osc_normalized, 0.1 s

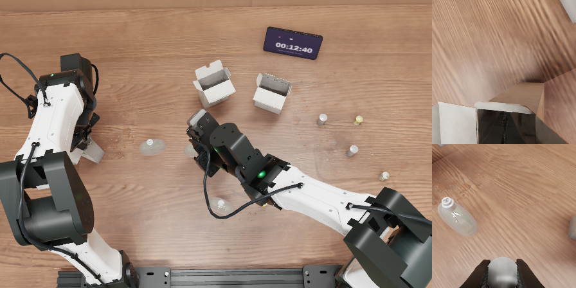R 312 87 113, 55 60 -58, 74 -68 0, 19. L 322 388 94, -9 45 -89, 84 -45 -32, 0. Camera 31 36 905, 32 1 -95, -1 -100 -1

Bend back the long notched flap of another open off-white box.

[-0.001, -0.002, -0.029, 0.000, -0.001, -0.005, 0.69, 0.000, -0.021, 0.053, -0.001, 0.004, -0.001, 1.00]
